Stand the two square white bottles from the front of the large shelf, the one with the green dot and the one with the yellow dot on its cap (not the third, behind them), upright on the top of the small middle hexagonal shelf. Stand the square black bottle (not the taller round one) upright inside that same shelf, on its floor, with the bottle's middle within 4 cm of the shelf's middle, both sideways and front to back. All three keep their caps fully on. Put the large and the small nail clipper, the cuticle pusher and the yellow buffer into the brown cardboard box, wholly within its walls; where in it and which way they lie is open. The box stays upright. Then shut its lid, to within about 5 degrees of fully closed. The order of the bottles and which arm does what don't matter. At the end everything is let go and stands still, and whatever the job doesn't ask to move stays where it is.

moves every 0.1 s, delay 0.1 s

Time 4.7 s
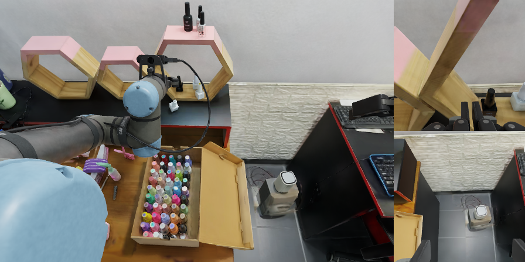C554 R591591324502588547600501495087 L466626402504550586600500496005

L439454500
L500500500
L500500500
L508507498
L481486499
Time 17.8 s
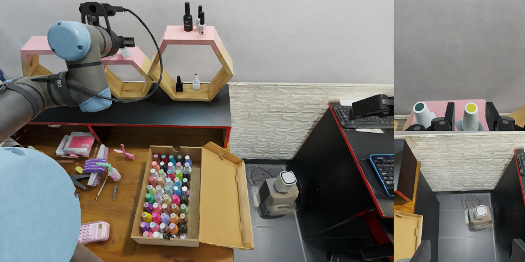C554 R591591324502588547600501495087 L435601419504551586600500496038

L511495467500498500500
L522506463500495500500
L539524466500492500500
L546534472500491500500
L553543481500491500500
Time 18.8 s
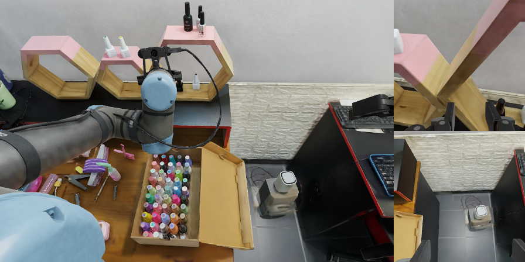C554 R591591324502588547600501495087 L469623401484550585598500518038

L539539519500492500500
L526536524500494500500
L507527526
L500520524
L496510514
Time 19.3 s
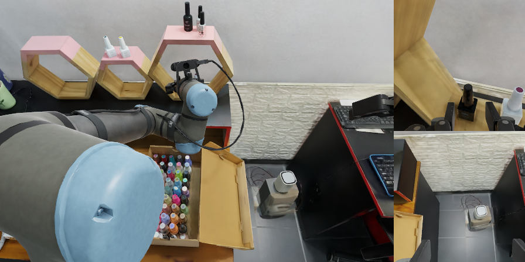C554 R591591324502588547600501495087 L482638409476550583596500527038

L498505507
hold
hold
hold
hold
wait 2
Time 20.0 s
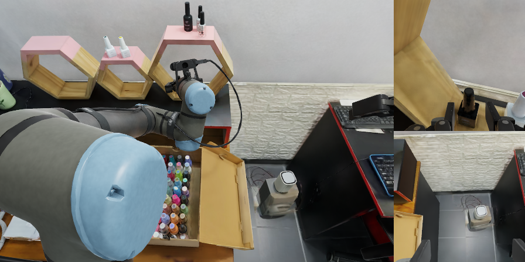C554 R591591324502588547600501495087 L481640412476550583596500527038

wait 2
L498504507
L496508514
L495510517
L496509516
L496508514
L496508514
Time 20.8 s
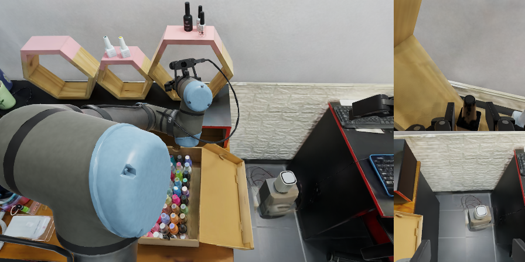C554 R591591324502588547600501495087 L480643418476550583596500527038

L497506508500500500463
L499503504500500500463
L500500500500500500465
L500500500500500500481
L500500499500500500482
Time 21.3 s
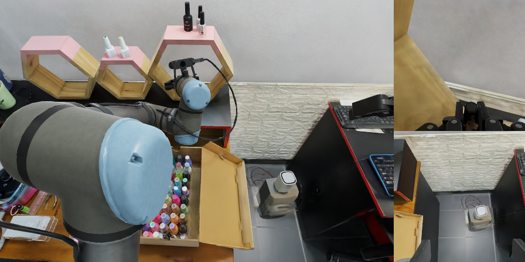C554 R591591324502588547600501495087 L479645421476550583596500527019

L500500499500500500482
L501491495500500500482
L503483491
L507473473
L510471459
L490476453500503500490
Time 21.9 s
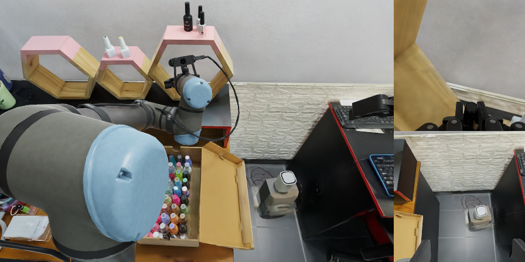C554 R591591324502588547600501495087 L480639415476550583596500527019

L468483459500506500490
L444493472500508500490
L437498482500508500490
L431502496500508500490
L433502503500509500490
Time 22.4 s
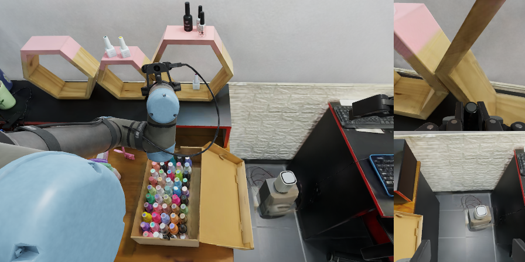C554 R591591324502588547600501495087 L461634401485550585598500518019

L434502514500509500490
L435502519500509500490
L444506528500507500490
L453512534500506500490
L475516535
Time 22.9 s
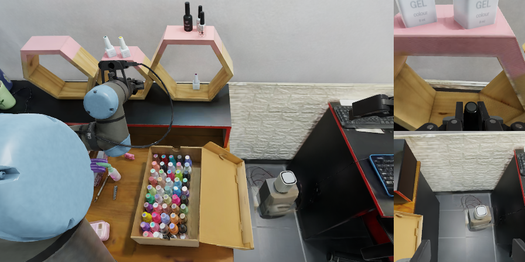C554 R591591324502588547600501495087 L433636409496551586600500505019

L488516530
L500514518
L500511509
L501510502
L501509501
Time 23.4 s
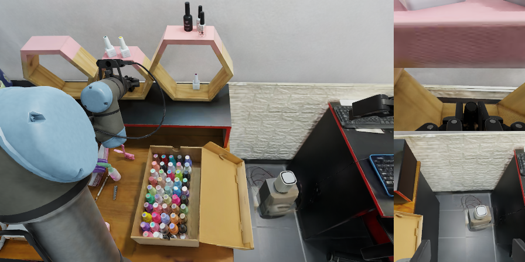C554 R591591324502588547600501495087 L428643419498551586600500503019

L501506501501500500519
L501503500500500500519
L501501500500500500519
L501501499500500500510
hold
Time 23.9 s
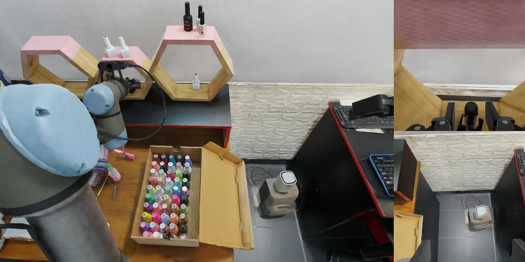C554 R591591324502588547600501495087 L428645419498550586600500503038

hold
hold
hold
L501494489
L501487477
L491487459497495499500
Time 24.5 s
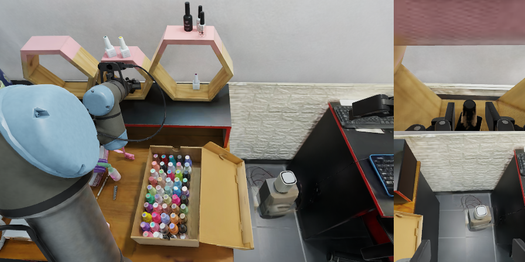C554 R591591324502588547600501495087 L429644417498550587600500503038

L481493450494491498500
L467506443490484496500
L460514442489481495500
L455522442488479494500
L456523442488479494500
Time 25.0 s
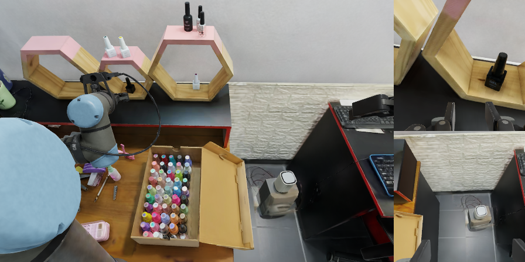C554 R591591324502588547600501495087 L417645394484561577597497522038

L457526444488479493500
L458529444488479492500
L459534446489480490500
L461537447491480489500
L462540449491480489500
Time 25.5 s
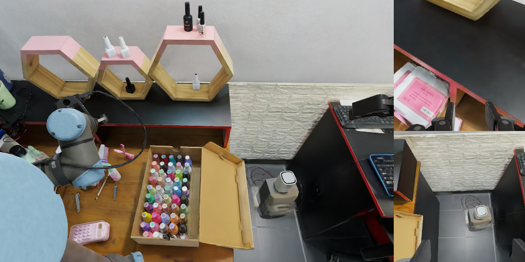C554 R591591324502588547600501495087 L398659368471577557584492553038

L463542450491480489500
L464542451491480489500
L465541451492480489500
L472540467494486492500
L477538483496491495500
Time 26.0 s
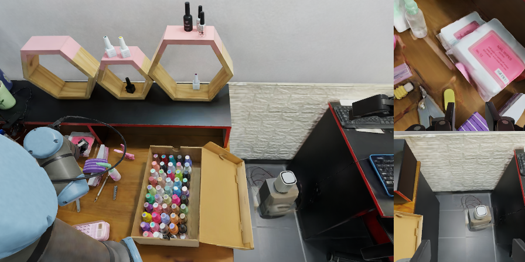C554 R591591324502588547600501495087 L382678346471589536562489578038

L485533500499496498500
L489527505
L494515506
L497505503
L499499501
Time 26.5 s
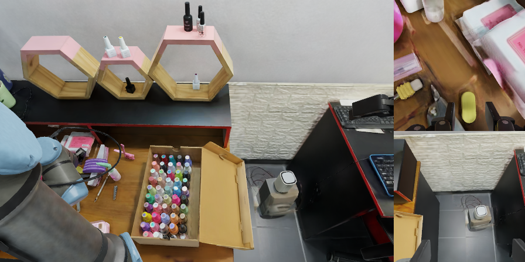C554 R591591324502588547600501495087 L376691345472591532557489582038

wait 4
L497505503500501501500
L495510504
L494514505499502501500
L495514504
L497509503
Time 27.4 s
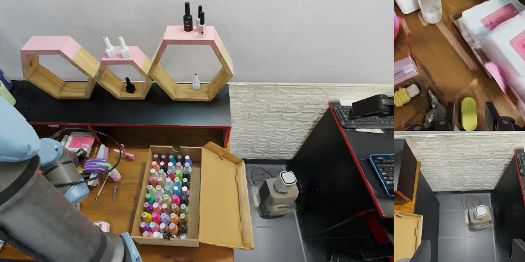C554 R591591324502588547600501495087 L375694347471590532558490581038

L498504500
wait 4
L500501500
hold
L500502500
L499502501
L500503501
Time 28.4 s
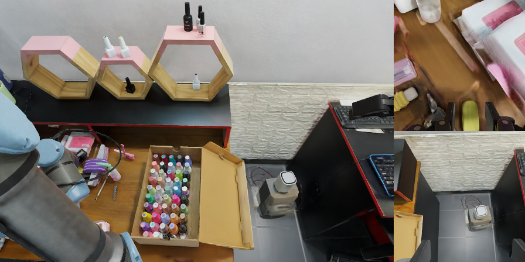C554 R591591324502588547600501495087 L374696347471590532558490581038

L499502501
L499502501
L499502501
L500502501
L499501501
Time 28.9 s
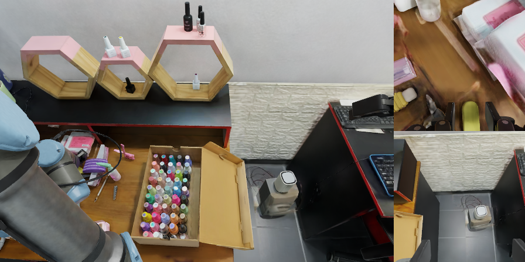C554 R591591324502588547600501495087 L374697347471590532558490581038

L499502501
L499502501
L500502501
L499501502
L499502502
L499502502
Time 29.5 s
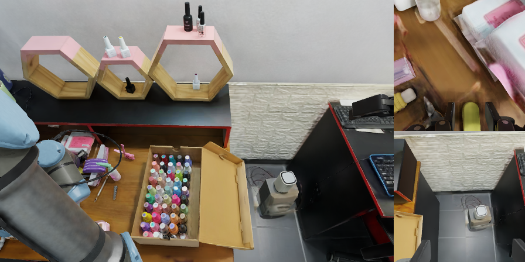C554 R591591324502588547600501495087 L373698347471590532558490581038

L500502501
L500502501
L500502501
L500502501
L500502501
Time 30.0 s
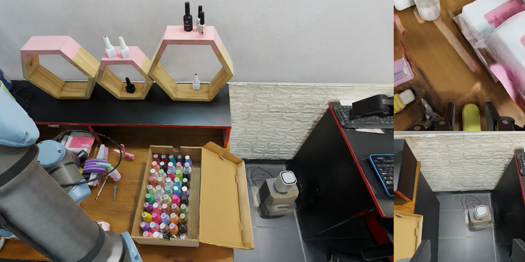C554 R591591324502588547600501495087 L373698348471590532558490581038

L499502501
L499502501
L499502502
L500501501
hold
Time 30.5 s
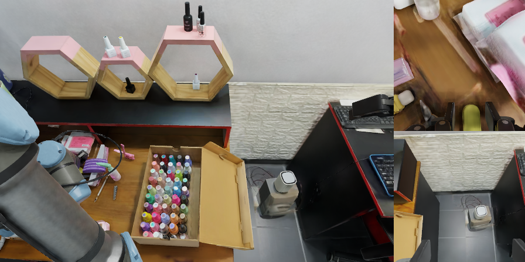C554 R591591324502588547600501495087 L373699348471590532558490581038

hold
hold
L500500501500500501463
L500500501500500501463
L500500500500500500465
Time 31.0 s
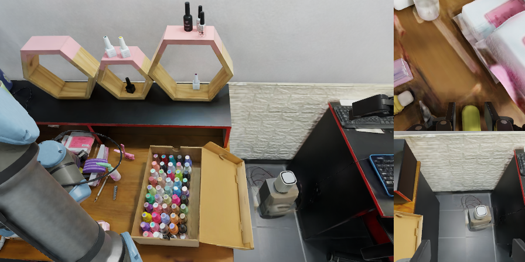C554 R591591324502588547600501495087 L373699348471590532558490581028

L500500500500500500481
L500500500500500500488
L500500500500500500488
L500500500500500500488
hold
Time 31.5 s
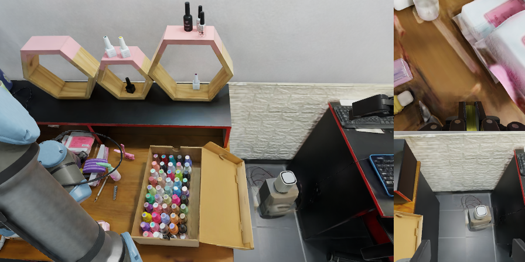C554 R591591324502588547600501495087 L373699348471590532558490581013

hold
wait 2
L503491497
L506481493
L512465487
L515456484
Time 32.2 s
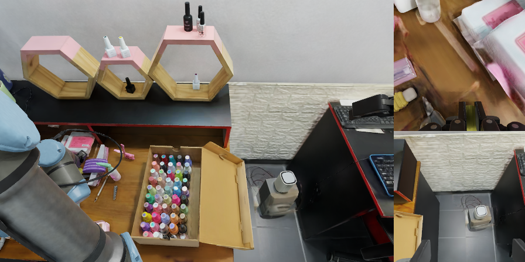C554 R591591324502588547600501495087 L374695347471590532558490581013

L521445481
L526441481
L539445484500496500490
L548453488500492500490
L558462494500488500490
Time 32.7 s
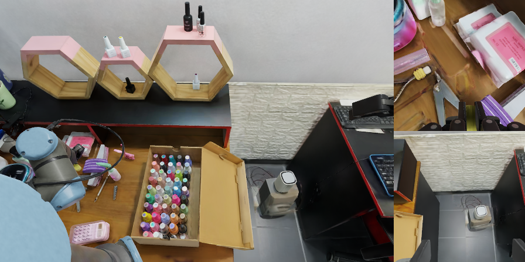C554 R591591324502588547600501495087 L387671339470590531556490582013

L561466497500488500490
L565474500500487500490
L566478499500487500490
L569489499500487500490
L570496498500487500490
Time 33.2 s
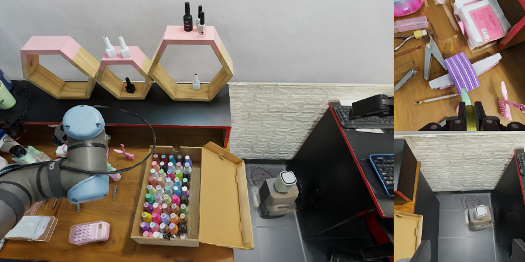C554 R591591324502588547600501495087 L416658337465590524539491592013

L569509499500487500490
L567515499500487500490
L565525499500487500490
L564529498500487500490
L560531498500488501490
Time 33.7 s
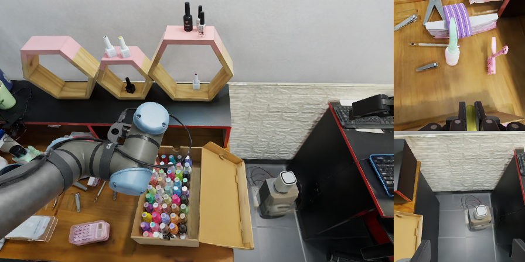C554 R591591324502588547600501495087 L447664336461590517519490598013

L557529499500489501490
L534528500500493500490
L514528502500496500490
L499521501
L498516501
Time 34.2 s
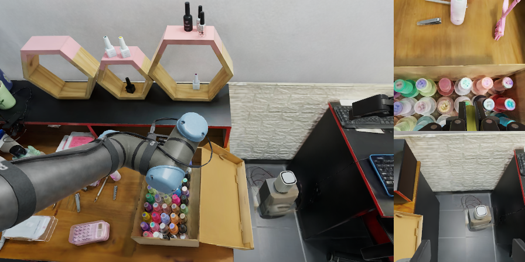C554 R591591324502588547600501495087 L464677336458590512507490599013

L498510499
L499511500
L499507500500500500518
L499504500500500500518
L499501499500500500518
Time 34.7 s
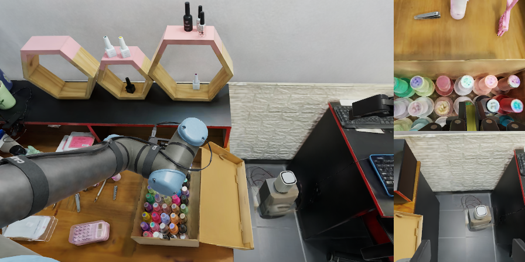C554 R591591324502588547600501495087 L464681336458590512507490599018

L499500499500500500507
hold
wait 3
L505489499
L510478498
L499467493499505498500
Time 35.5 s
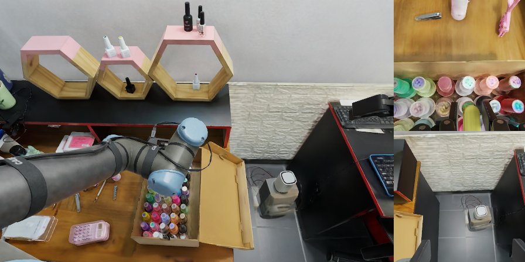C554 R591591324502588547600501495087 L464679336458590512507490599031

L483465489497511496500
L456470485496519493500
L443477485495522492500
L433485484496524492500
L433487484495524492500
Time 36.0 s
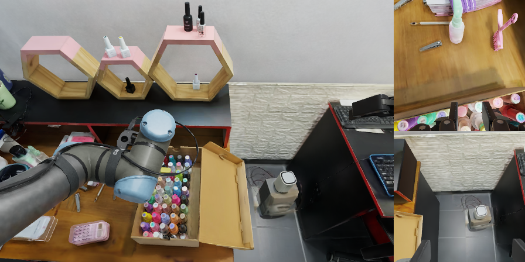C554 R591591324502588547600501495087 L449666331469594515529494596031

L432496483495525492500
L432503483494526492500
L434516483492526493500
L435522484491526494500
L439532484491525495500
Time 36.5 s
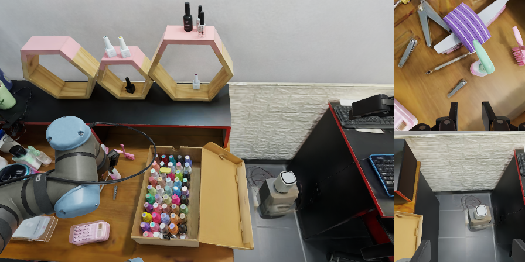C554 R591591324502588547600501495087 L418667323487598515564497577031

L441537484491524495500
L444539485492523495500
L444538485492523495500
L454533487493520496500
L462529490494516497500
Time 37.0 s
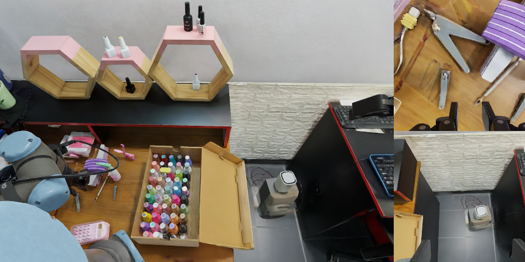C554 R591591324502588547600501495087 L392683317498600504588500548031

L479525495497509499500
L489526498499504499500
L499517500
L499507500
hold
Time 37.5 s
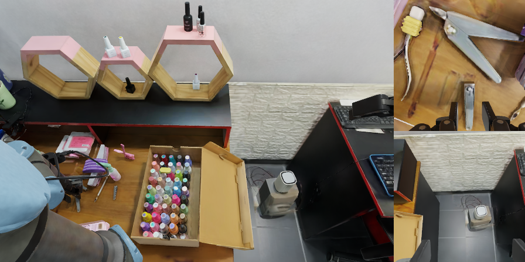C554 R591591324502588547600501495087 L384694315500600500593500538031

hold
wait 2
L501507500500501500500
L501514499500503500500
L502516498
L501512498
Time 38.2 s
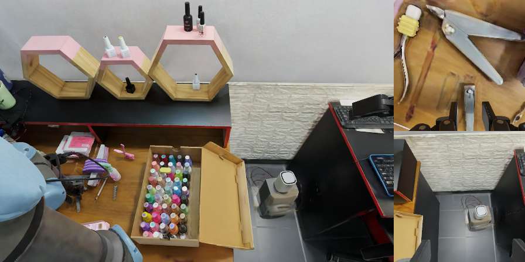C554 R591591324502588547600501495087 L384696315500600500593500536031

L501508499
L501508499
L501505499500500500470
L501503499500501500470
L500501500500501500473
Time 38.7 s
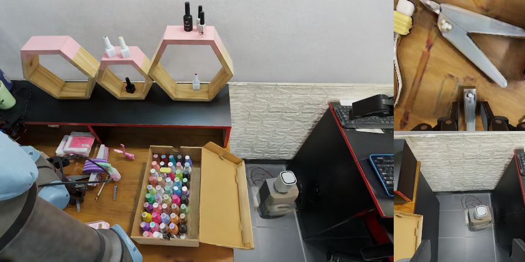C554 R591591324502588547600501495087 L384700314500600500594500535021

L500501500499500500488
L501501500499500500488
L501501499499500500488
hold
hold
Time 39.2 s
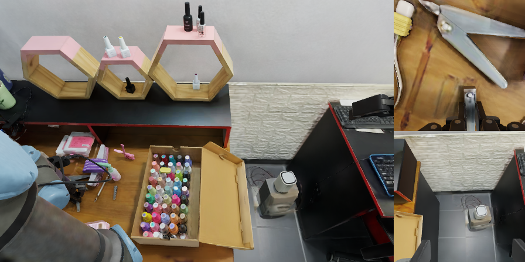C554 R591591324502588547600501495087 L384700315500600500594500535013

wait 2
L501489499
L501478499
L506459500500499500490
L511450500
L535452499501495501490
L554461498501493501490
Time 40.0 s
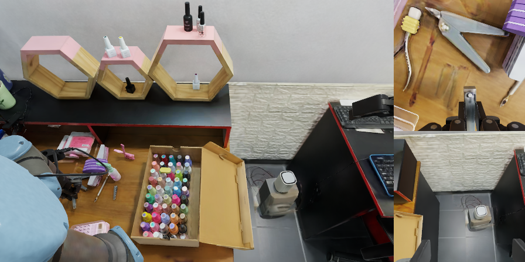C554 R591591324502588547600501495087 L388686314500600499593500536013

L569469497501490500490
L569470497500491500490
L570474498500491500490
L571477497500491500490
L572483497500491500490
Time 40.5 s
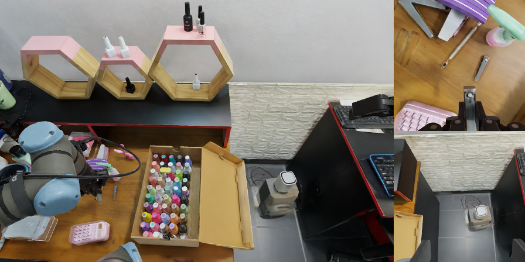C554 R591591324502588547600501495087 L418672312500600500587500549013

L574487497500491500490
L575493497500491500490
L575496496500491500490
L570506497500491500490
L565513497500492500490
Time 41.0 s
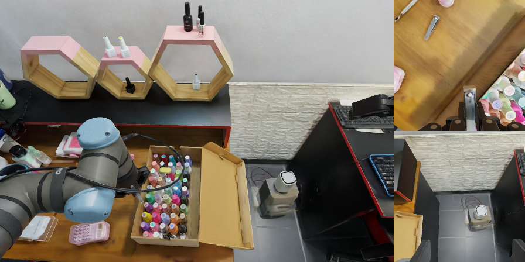C554 R591591324502588547600501495087 L451667310500600500579500561013

L539526498500495500490
L518533499
L501530500
L500520500
L500511500
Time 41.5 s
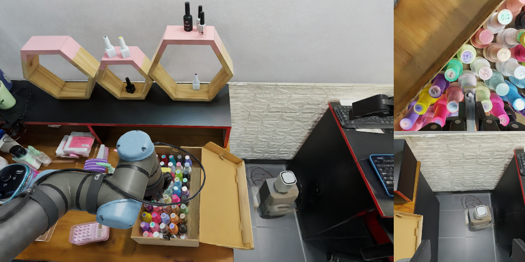C554 R591591324502588547600501495087 L464679310500600500575500566013

L500511499
L500507500500500500514
L500504499500500500511
L500500500500500500511
hold
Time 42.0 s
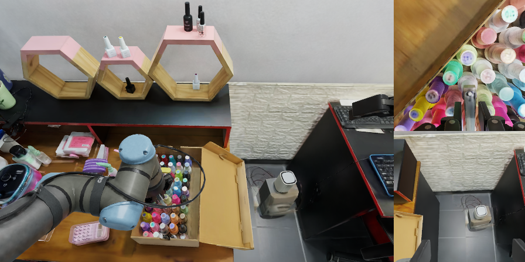C554 R591591324502588547600501495087 L464682310500600500575500566023

hold
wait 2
L500489500
L500478500
L489466503501504500506
L477464506501508501506
